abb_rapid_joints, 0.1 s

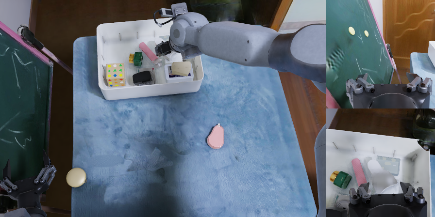R joints -151 -58 85 59 142 -25 27, 715 -292 52, 45 -7 -89, -17 -99 -1, 73. L joints 77 -74 -30 -115 -14 25 -1, 535 219 132, 94 -13 -30, -14 -99 0, 90. Camera 127 22 1016, 39 -19 -90, -44 -90 0
T_ROB_R: MoveAbsJ [-151.0,-58.4,85.0,59.4,142.2,-25.4,27.3], vmax, fine, tool0;
T_ROB_R: g_MoveTo 72.8;
T_ROB_L: MoveAbsJ [76.8,-74.1,-29.5,-115.1,-14.5,25.4,-1.3], vmax, fine, tool0;
T_ROB_L: g_MoveTo 89.8;

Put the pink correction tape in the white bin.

T_ROB_R: MoveAbsJ [-150.7,-58.7,84.4,59.4,142.4,-25.3,27.2], vmax, fine, tool0;
T_ROB_R: g_MoveTo 73.7;
